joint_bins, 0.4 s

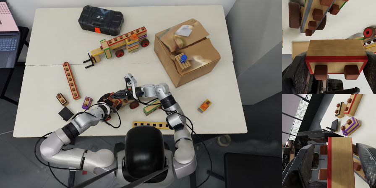R joints -70 -10 22 36 78 65 17, 314 131 143, 0 97 -26, 50 -23 -84, 57. L joints -76 96 -73 -36 90 -26 -11, 296 130 129, 64 -38 -67, 62 77 15, 63. Camera 14 3 1034, 32 0 -95, -2 -100 -1

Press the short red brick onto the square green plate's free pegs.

123 125 128 134 126 131 135 181 128 128 128 128 128 128 128 71
